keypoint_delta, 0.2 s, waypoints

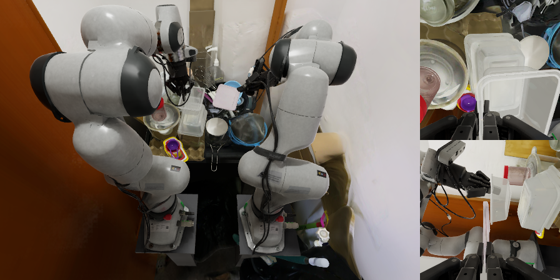R 122 631 755, -88 0 -47, -6 99 11, 7. L -130 644 720, 6 98 -19, 98 -9 -15, 7. Camera 959, -1 80 60, 100 2 0

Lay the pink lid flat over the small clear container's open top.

R499499500500507501501494499 L501503497493501502507500500
